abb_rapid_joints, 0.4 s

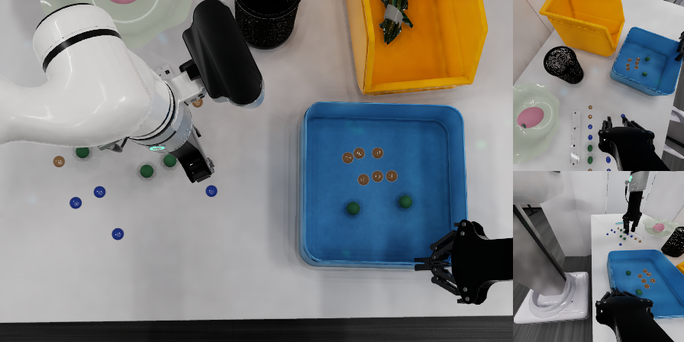R joints 5 109 -66 -68 -119 -102 67, 218 -216 51, 2 67 -74, 100 -3 1, 3. L joints -65 -97 139 73 109 68 -177, 346 44 78, 7 -17 -98, -92 -40 0, 27. Camera 149 2 850, 22 -3 -98, -1 -100 3
T_ROB_R: MoveAbsJ [5.4,108.6,-65.6,-68.0,-118.7,-102.1,66.8], vmax, fine, tool0;
T_ROB_R: g_MoveTo 2.7;
T_ROB_L: MoveAbsJ [-65.1,-96.7,139.5,73.4,109.4,67.6,-176.9], vmax, fine, tool0;
T_ROB_L: g_MoveTo 27.0;

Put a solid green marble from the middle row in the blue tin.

T_ROB_R: g_MoveTo 0.0;
T_ROB_L: MoveAbsJ [-63.1,-99.7,142.1,63.2,109.1,66.2,-170.3], vmax, fine, tool0;
T_ROB_L: g_MoveTo 26.7;
